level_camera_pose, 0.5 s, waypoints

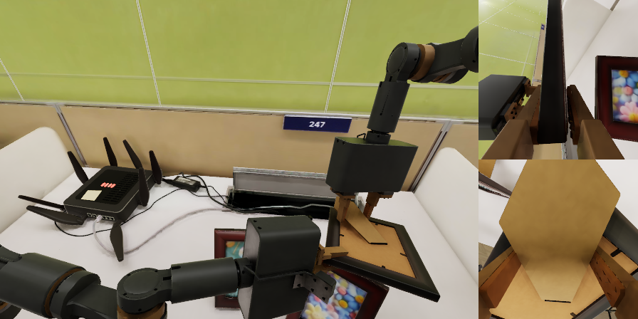R 220 345 304, -12 95 -27, 97 17 18, 49. L 146 327 202, 94 21 26, -12 94 -32, 14. Base. Camera 596, -1 57 82, 100 1 0
R555586326488595473597517518049 L537582301594521526488594468014 B500500500

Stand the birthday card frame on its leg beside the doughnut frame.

R556579325485597520598511519036 L537581300595520525489594469003
